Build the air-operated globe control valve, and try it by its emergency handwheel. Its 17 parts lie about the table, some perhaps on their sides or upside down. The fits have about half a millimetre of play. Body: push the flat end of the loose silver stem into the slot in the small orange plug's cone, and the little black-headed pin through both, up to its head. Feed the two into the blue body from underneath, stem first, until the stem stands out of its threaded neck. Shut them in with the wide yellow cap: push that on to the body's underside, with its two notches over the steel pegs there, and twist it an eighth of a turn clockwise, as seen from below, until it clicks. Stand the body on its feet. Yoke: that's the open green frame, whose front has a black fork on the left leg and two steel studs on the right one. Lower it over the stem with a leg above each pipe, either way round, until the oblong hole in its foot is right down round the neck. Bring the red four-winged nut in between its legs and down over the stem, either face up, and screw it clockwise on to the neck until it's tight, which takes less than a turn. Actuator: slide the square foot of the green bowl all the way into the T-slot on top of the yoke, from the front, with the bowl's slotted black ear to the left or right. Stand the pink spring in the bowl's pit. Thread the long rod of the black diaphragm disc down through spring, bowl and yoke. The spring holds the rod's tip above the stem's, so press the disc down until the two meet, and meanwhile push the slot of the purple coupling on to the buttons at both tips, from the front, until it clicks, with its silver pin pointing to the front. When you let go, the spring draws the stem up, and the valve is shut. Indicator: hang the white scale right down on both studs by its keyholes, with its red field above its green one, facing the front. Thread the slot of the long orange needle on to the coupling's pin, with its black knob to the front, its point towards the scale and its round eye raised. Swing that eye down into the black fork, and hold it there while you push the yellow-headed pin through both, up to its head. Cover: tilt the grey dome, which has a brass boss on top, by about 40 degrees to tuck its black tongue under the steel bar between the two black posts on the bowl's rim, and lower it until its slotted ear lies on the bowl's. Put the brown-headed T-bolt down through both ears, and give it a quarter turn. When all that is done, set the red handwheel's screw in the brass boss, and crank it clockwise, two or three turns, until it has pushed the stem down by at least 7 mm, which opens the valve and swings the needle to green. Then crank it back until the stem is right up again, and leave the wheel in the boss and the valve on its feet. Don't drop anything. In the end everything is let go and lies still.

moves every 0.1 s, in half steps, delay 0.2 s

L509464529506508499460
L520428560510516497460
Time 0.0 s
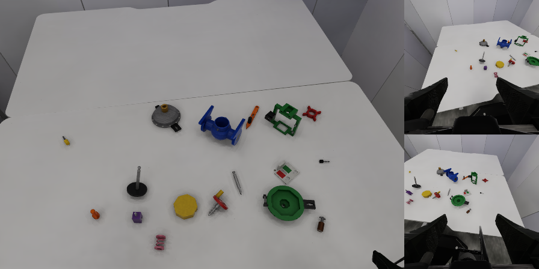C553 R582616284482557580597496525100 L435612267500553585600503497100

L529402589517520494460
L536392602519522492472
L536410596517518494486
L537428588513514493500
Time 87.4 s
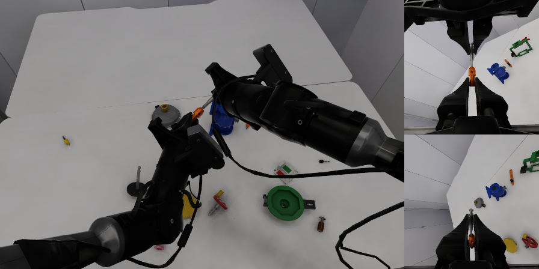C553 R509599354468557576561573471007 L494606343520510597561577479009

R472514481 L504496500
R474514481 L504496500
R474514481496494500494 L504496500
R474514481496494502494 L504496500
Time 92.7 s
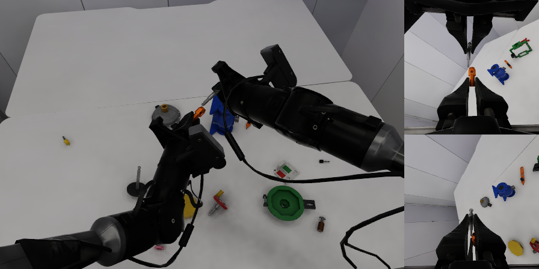C553 R508597354458549576556580479007 L495606343521509597561576480009

R496512498
R496512498
R496510498
R498508498
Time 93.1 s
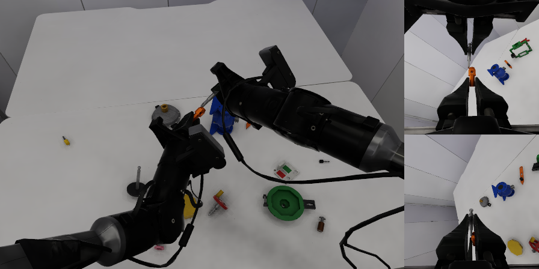C553 R508597353459550576557579479007 L495606343521510597561576480009

R498508498
R500506498
R500506498
R500506498
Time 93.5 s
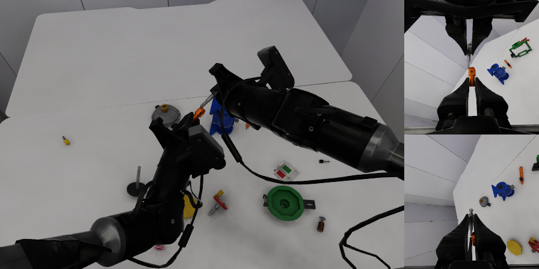C553 R508597353459550576558579479007 L495606343521510597561577479009

R500506500
R500506498
R500506498
R500504500
R500504500
R500504500
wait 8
R504504502498500500494
R508506505496502500494
R511506507494502499494
R513506511494504499494
R515502512
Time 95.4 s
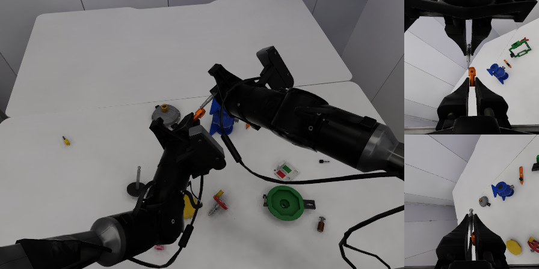C553 R508598353459551576558578479007 L495606343521510597561577479009

R517500514
R521498514
R522496516
R520496516
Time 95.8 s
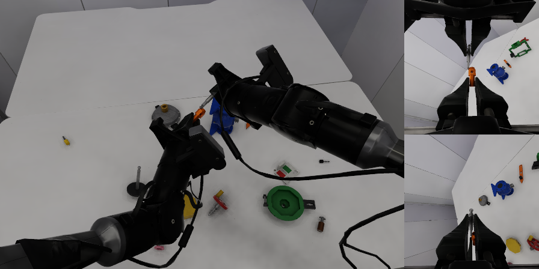C553 R508598354458552574558578478007 L495606343521510597561577479009

R519496514
R515496512
R507486509 L500506498
R505480507503502506494 L502510496
